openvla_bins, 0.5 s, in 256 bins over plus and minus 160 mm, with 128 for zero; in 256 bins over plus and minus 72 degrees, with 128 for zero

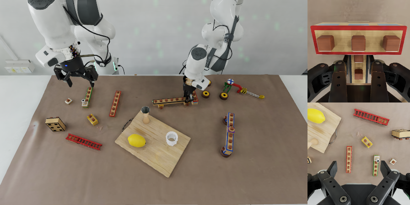R -295 -69 739, -1 59 81, -100 -2 0, 87. L 193 -22 1070, -2 57 82, 14 81 -57, 32. Camera 897, 1 -59 -81

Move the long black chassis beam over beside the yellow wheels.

128 128 128 128 128 128 254 128 128 128 127 128 128 146
